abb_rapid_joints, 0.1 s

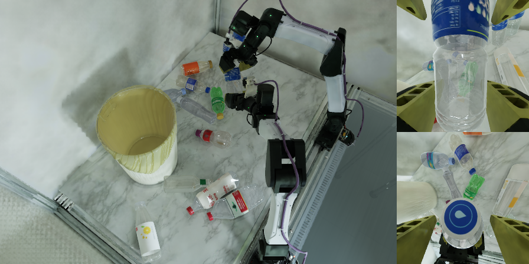R joints 13 116 121 -74 -15 38, 446 -183 225, 30 31 -90, -35 -84 -41, 90. L joints -55 122 84 13 -33 8, 402 -131 156, 87 -33 -36, -46 -82 -35, 60. Camera 128 518 1029, 29 -42 -86, -83 -56 -1
T_ROB_R: MoveAbsJ [12.7,115.9,121.1,-73.8,-14.5,37.7], vmax, fine, tool0;
T_ROB_R: g_MoveTo 90.3;
T_ROB_L: MoveAbsJ [-54.9,121.9,84.4,13.4,-33.1,8.5], vmax, fine, tool0;
T_ROB_L: g_MoveTo 60.3;

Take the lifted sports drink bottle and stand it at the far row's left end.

T_ROB_R: MoveAbsJ [13.1,116.5,120.2,-72.7,-14.8,38.2], vmax, fine, tool0;
T_ROB_R: g_MoveTo 91.0;
T_ROB_L: MoveAbsJ [-54.9,121.8,84.4,14.0,-33.0,8.6], vmax, fine, tool0;
T_ROB_L: g_MoveTo 53.5;
